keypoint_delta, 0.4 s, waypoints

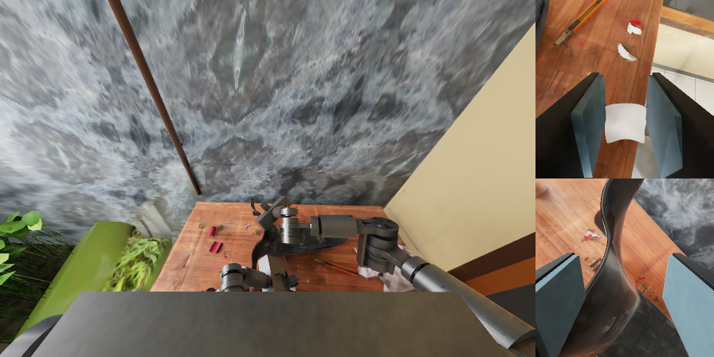R -5 592 433, -25 79 56, 72 -24 66, 48. L 96 642 145, 67 74 4, 19 -12 -97, 24. Base. Camera 843, 0 65 76, 100 0 0

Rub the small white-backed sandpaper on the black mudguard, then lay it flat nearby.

R589494475502498504496501498 L541553504465527520479517474 B500500500
